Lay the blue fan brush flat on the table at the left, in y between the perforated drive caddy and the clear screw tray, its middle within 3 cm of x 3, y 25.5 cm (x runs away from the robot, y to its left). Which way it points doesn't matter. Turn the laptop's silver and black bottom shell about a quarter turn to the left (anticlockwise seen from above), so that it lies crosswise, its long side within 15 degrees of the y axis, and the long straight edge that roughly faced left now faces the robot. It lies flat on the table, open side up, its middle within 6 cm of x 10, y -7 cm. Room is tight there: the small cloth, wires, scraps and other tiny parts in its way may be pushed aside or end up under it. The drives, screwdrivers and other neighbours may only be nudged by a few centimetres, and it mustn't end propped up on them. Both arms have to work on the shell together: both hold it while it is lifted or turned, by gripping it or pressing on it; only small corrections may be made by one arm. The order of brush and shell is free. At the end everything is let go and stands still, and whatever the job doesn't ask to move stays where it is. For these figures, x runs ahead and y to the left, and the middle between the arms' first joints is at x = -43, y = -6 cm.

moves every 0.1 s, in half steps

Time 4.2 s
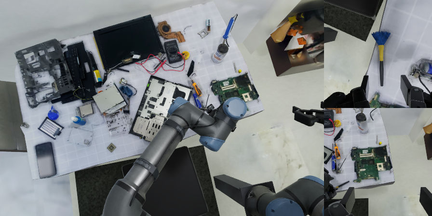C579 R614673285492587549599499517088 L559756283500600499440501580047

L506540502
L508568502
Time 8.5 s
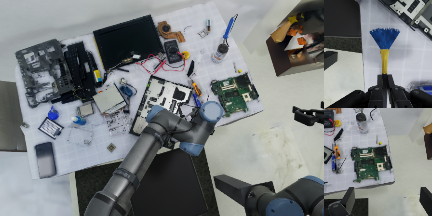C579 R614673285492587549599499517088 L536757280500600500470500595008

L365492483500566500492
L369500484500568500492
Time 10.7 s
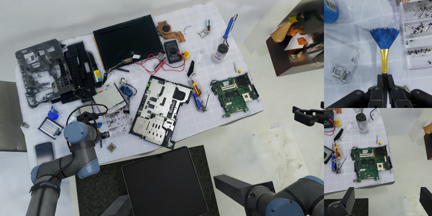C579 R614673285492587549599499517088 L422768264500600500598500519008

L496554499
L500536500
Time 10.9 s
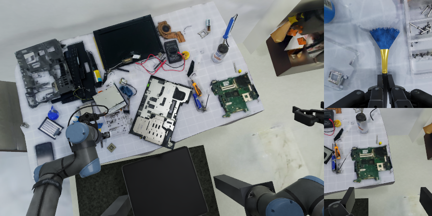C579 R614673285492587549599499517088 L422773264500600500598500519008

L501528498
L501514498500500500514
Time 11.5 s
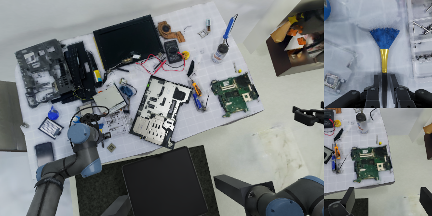C579 R614673285492587549599499517088 L422775263500600500598500519018

hold
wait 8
R489512496498498499500 L500482500
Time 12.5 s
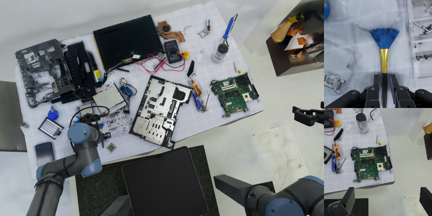C579 R613674285492587549599499517088 L422775263500600500598500519018

R477522493498496499500 L500464500
R456544486497490497500 L502430501
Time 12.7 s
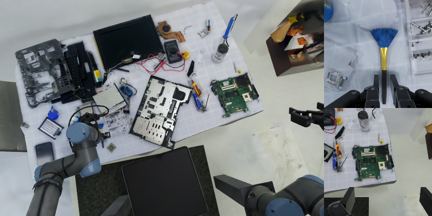C579 R611676284492588548598499519088 L422771263500600500598500519018

R444554485495488496500 L504412501
R423572478494482494500 L517408507
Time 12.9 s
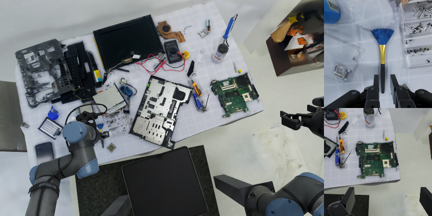C579 R605682282491589546597498523088 L423763264500600500598500519018

R413582475492478493500 L531418514500502500500
R406590473490472491494 L557442524500506500500
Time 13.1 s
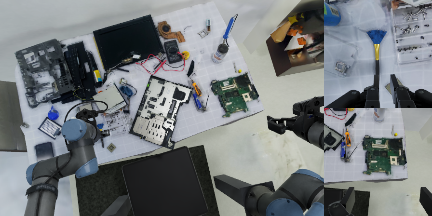C579 R597689280490590543595496531088 L426756265500600500598500518018

R408590473488472490494 L576460532500508500500
R406592473488470490492 L603484545500512500500
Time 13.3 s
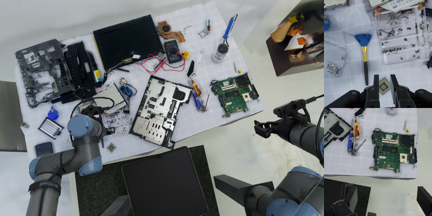C579 R589698277489592538592494539082 L433753269500600500599500516018

R406592473488470490500 L618496552500514500500
R406592473487468490495 L628502554500518500500
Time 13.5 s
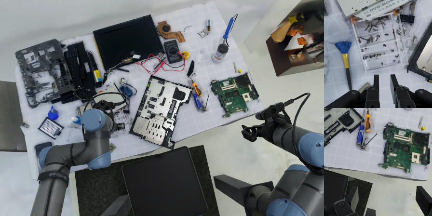C579 R580706275488593534587493548079 L444753274500600500599500511018

R406590473487466490500 L628502554500518500500
R404590472485466489495 L628502554498518499500
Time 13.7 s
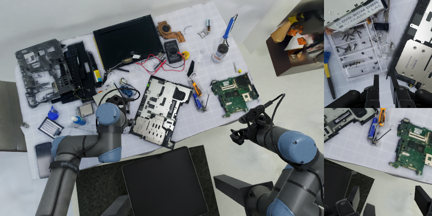C579 R571714272488595528581493558077 L456753279500600500600500505018

R404590472487466488500 L628504554498518499500
R402588472487466488495 L628504553500520500500
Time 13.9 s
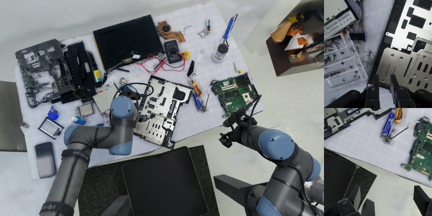C579 R562722270489597523574493566074 L468753284500600500600500499018

R402588472487466488500 L629504555500522500500
R400586471485466489495 L629502555500522500500
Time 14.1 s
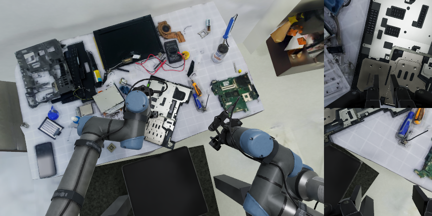C579 R553730267491598518566493574072 L480753289500600500600500492018

R400584471487466490500 L628502554499520502500
R398578470488468490495 L628504553499520502500
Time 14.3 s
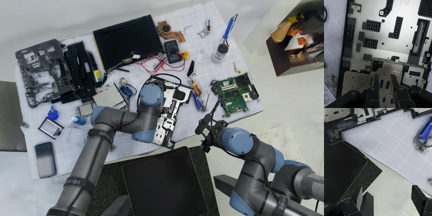C579 R544738265492599512558494581069 L492753295500600500599500485018

R398578470488470490500 L628504554499518502500
R396574470488472490495 L626508554498518499500
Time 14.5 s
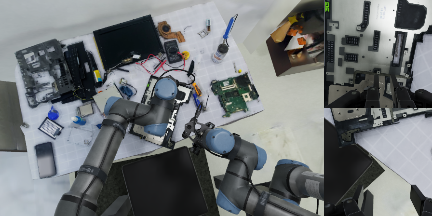C579 R535745262495600508550496587066 L503753300500600500598500479018

R396572472488472492500 L624510553500518500500
R401560473492478493500 L613518548500516500500
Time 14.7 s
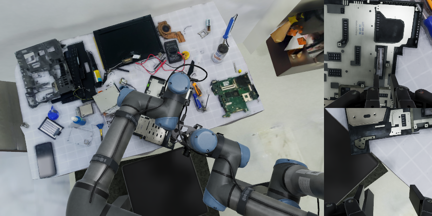C579 R526751259497600504542498591064 L515754305500600500597500474018

R411552476494482494500 L602522542500512500500
R427538479495486494500 L580526533498508499500
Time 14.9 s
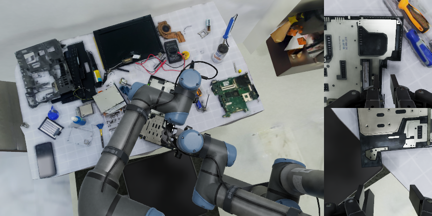C579 R518756257499600502537498593064 L523756309500600500596500470018

R438532483495488496500 L567528527498506499500
R457520489496492499500 L545522516
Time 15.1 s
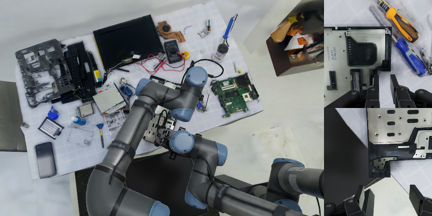C579 R513758256500600501534499594064 L529759311500600500595500469018

R469516492 L532516510499504502500
R485506495 L515508505
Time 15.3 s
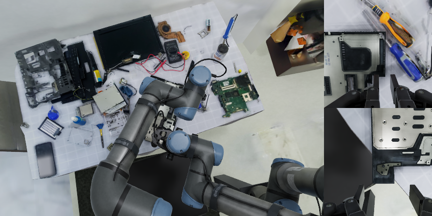C579 R510759255500600500533500594064 L532760312500600500595500468018

R492504498 L506504502
hold
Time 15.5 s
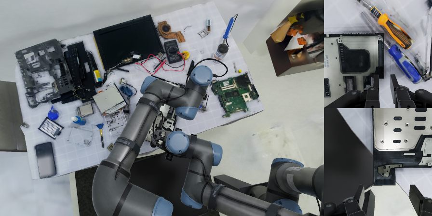C579 R510760255500600500533500594064 L532760313500600500595500468018

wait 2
R498514499 L501516498
R501530498 L501530498
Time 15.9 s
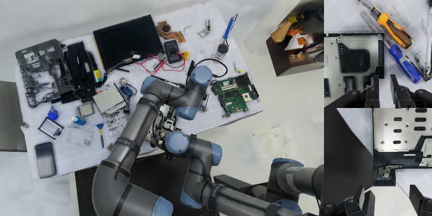C579 R510761255499600500533500594064 L532761312500600500595500467018

R501550496 L503550499
R503558497 L501558498
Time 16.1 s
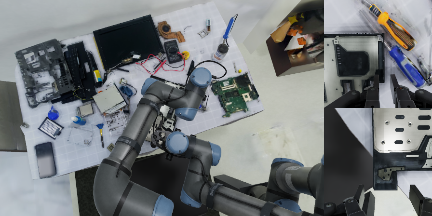C579 R510765255499600500533500594064 L532766312500600500595500467018

R501552498 L501554498
R503540499 L501542498
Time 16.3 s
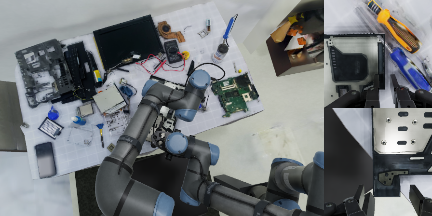C579 R510770255499600500533500594064 L532770312500600500595500467018

R502528501 L500528500
R503522499 L500522500
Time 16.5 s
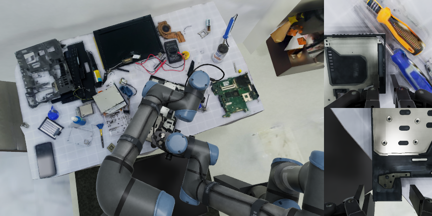C579 R510772255499600500533500594064 L532773312500600500595500467018

R502514501499498497460 L503514499500500500494
R503508499499498497460 L505510497500500500494
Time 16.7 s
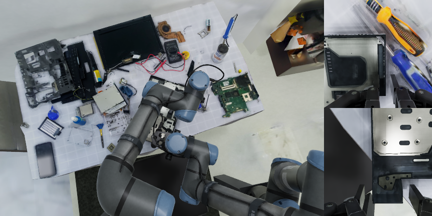C579 R510773255500600500532500595055 L532774312500600500595500467015

R500504500501498498460 L505506497500500500483
R500502500500500500460 L503504497500500500488
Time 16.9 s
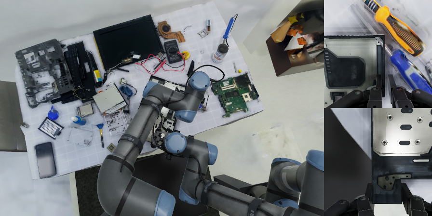C579 R510773255500600500532500595042 L533774312500600500594500467007

R500502500500500500460 L503502499500498500489
R503502499500500500460
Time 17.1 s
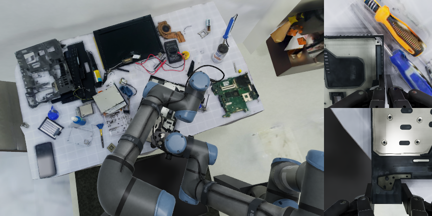C579 R510773255500600500532500595042 L533774312500600500595500468004

R502502501500500500460
hold
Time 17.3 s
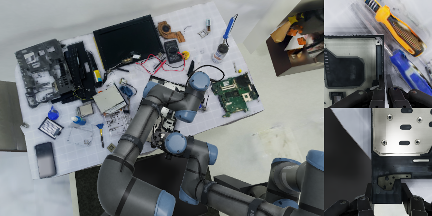C579 R510773255500600500532500595042 L533774312500600500595500468004

hold
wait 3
R502490501 L500488500
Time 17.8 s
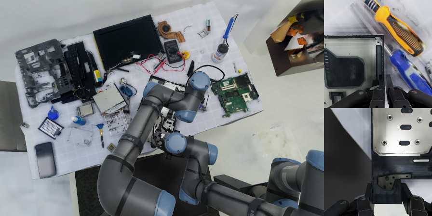C579 R510773255500600500532500595042 L533774312500600500595500468004

R502478501 L500476500
R502458501501500503490 L500458500501500503496
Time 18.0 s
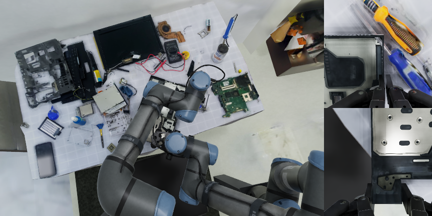C579 R510772255500600500532500595042 L533773312500600499595500468004

R499446502 L497444501
R499442502503500505490 L497440501503500505496
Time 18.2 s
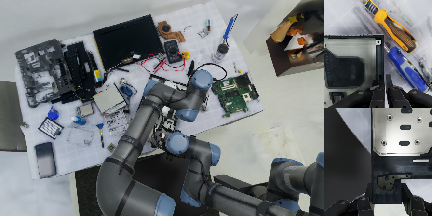C579 R510768255499600500532500595042 L533769312499600500595501468004

R497446501503500505490 L497444501
R499460502 L497456501
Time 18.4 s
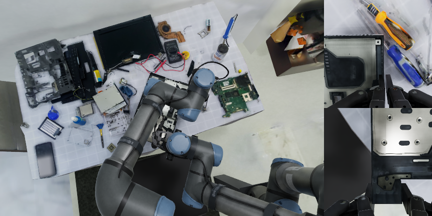C579 R510762255498600501532500595042 L533763312497600500595503468004

R499470502 L497466501
R499484502 L497482501
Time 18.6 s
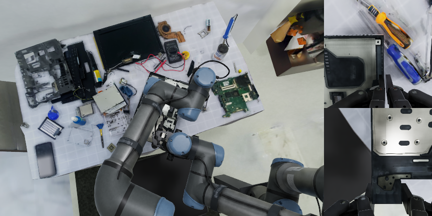C579 R510760255497600501532500595042 L533761312497600500595503468004

R499490502 L497488501
L497494501
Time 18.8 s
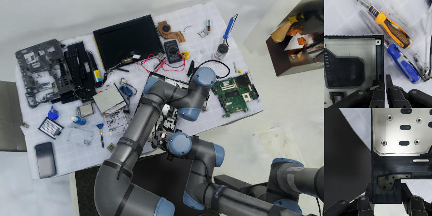C579 R510760255497600501532500595042 L533761312497600500595503468004

L497494501
L497494501
L497494501
L497496501
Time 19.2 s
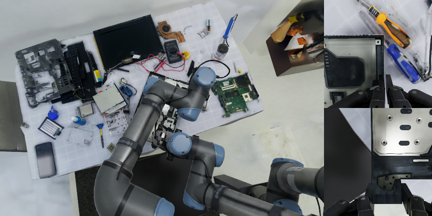C579 R510759255497600501532500595042 L533760312497600501595503468004

hold
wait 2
R516500503500492500490 L496500511499490502496
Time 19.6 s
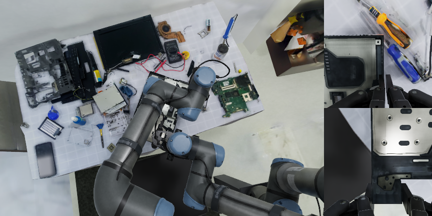C579 R510759255497600501531500595042 L533760312497600501595503468004

R529502507500482500490 L492500520499482502496
R553502517500466500490 L484502537500466500496
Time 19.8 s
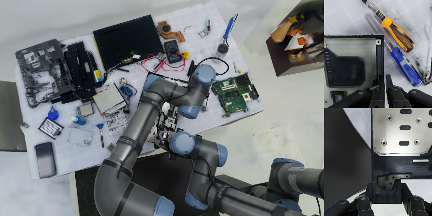C579 R513759256497600501525500597042 L532759314497600500597503475004

R564502522498458499490 L476506545500458500496
R579500535500446500490 L465506552500446500496
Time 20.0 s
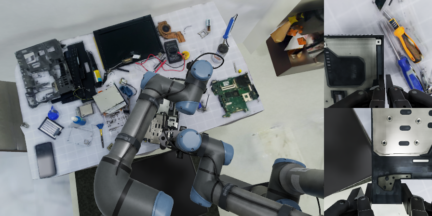C579 R519759258497600500510500599042 L529759319497600500599503490004

R584502545500442500490 L456508553500442500496
R583502555500436500490 L447506550500436500496
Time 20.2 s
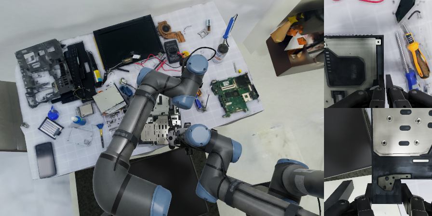C579 R527759262497600500490500600042 L525759324497600500600503509004

R577500562500438500490 L441508547498436499496
R566500569501438498490 L436508537498436499496
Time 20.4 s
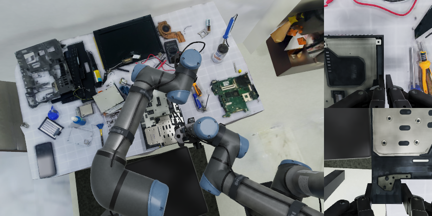C579 R534759268497600499471500596042 L519759328497600499595503530004

R561502573500438500490 L434508532498438499496
R548502580500436500490 L428506524500438500496
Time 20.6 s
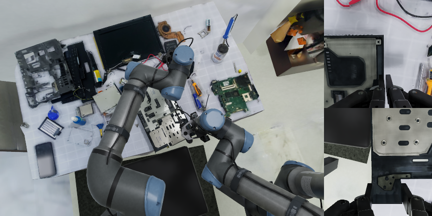C579 R539759275497600499452500588042 L513760331497600498588503548004

R543502585500436500490 L426504517500438500496
R529502587500436500490 L423502505500436500496
